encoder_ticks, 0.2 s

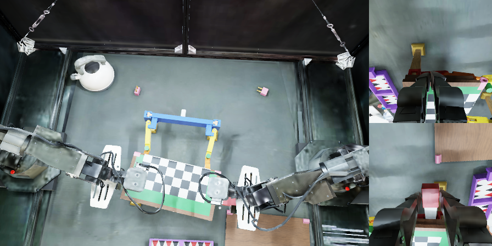R joints 21 -10 36 -7 47 33, -109 -154 114, -1 27 -96, -99 12 4, 25. L joints -14 -10 34 2 51 -9, -74 153 131, -3 -26 -97, 99 -12 1, 0. Camera -184 -12 924, 35 0 -94, 4 -100 1
2282,1939,2460,1973,2587,2420,25,1886,1932,2439,2070,2628,1944,0

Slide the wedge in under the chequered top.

2280,1937,2463,1971,2583,2422,0,1886,1932,2439,2070,2628,1944,0
